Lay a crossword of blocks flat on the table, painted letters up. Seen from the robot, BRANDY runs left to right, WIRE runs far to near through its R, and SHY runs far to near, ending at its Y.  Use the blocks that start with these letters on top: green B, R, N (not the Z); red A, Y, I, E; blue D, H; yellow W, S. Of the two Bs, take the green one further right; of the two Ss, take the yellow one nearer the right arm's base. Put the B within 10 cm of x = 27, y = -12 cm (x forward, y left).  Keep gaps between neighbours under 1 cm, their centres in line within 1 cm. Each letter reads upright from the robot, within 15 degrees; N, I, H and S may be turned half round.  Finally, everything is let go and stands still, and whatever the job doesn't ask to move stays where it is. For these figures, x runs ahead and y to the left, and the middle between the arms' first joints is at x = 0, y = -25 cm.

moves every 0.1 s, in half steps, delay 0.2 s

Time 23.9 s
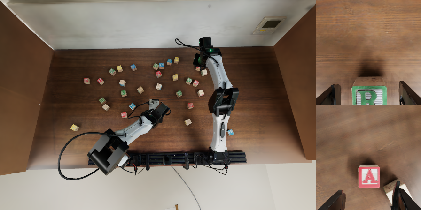C573 R571712384510592537597499475047 L495725304497591541600503502054

L525430568522508494494
L525440579520510497500
L526444592520512497500
L529452597520512499500
L528464593517514500500
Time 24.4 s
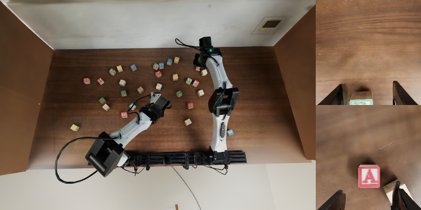C573 R571712384510592537597499475047 L499713315502587550600499499043

L531472592517514500500
L531478592517516500500
L530478593517516500500
L530476593518516498500
L532476594516514498500
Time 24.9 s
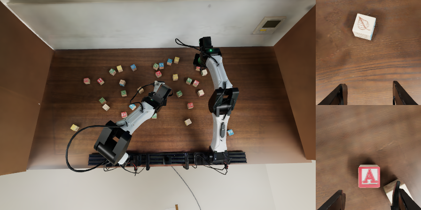C573 R571712384510592537597499475047 L503712331504582556600500493043

L533476592516514498500
L533478592517514496500
L533478592517516496500
L531478592517516496500
L533478592517516496500
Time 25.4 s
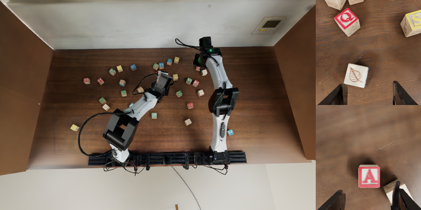C573 R571712384510592537597499475047 L507712350510577564599500485043

L533476592517516496500
L534476593517514496500
L533476592517514496500
L524476565514512497500
L522478560512512496500
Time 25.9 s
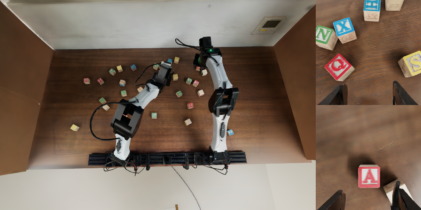C573 R571712384510592537597499475047 L512713366515572568598500478043

L524476559512510496500
L525476563513510494500
L519478546510508495500
L516478541510506495500
L517476539510506495500
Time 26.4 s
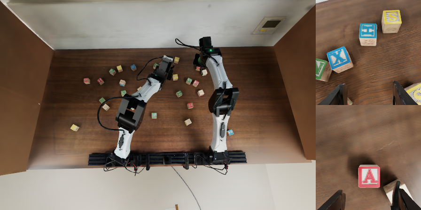C573 R571712384510592537597499475047 L515713376519568571596500473043

L516474541510506495500
L514478536509506495500
L512478535509506495500
L511478532508504497500
L513478533508504497500
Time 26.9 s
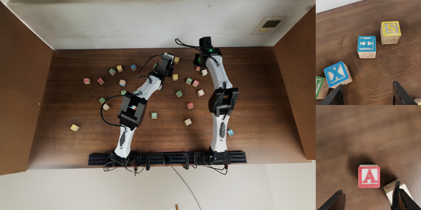C573 R571712384510592537597499475047 L516713381522566572596500471043

L512478530508504497500
L508482523506504496500
L507484516505504498500
L508482514505502498500
L508482514505502498500
